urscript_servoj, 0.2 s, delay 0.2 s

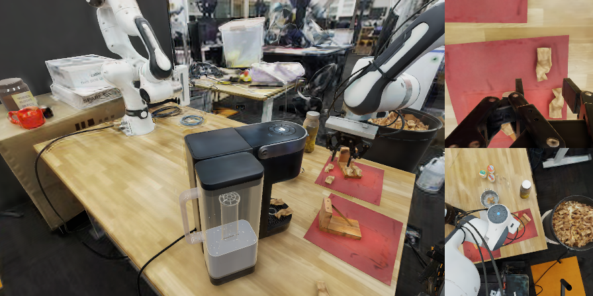R joints -5 24 -9 -127 11 152 55, 530 -133 100, 1 3 -100, 98 20 1, 49. Camera 264 598 542, 69 -52 -50, -61 -79 -2
servoj([-0.0922, 0.4236, -0.1500, -2.2251, 0.1891, 2.6471, 0.9573])
rq_move(115)

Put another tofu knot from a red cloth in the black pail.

servoj([-0.0545, 0.5547, -0.1524, -2.1488, 0.1784, 2.6926, 1.0258])
rq_move(116)
